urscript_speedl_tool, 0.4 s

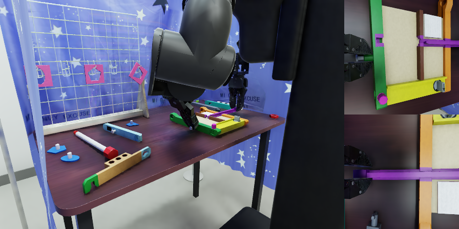R 324 245 981, 0 100 0, -62 1 78, 22. L 82 253 739, 41 86 31, 60 0 -80, 15. Camera 281, 0 27 96, 100 1 0

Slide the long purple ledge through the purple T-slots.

speedl(in_tool([0.012, -0.001, -0.001, -0.01, -0.01, 0.01]), a=5) # right
rq_move(255) # right
speedl(in_tool([0.000, 0.000, 0.002, 0.00, 0.00, 0.00]), a=5) # left
rq_move(255) # left
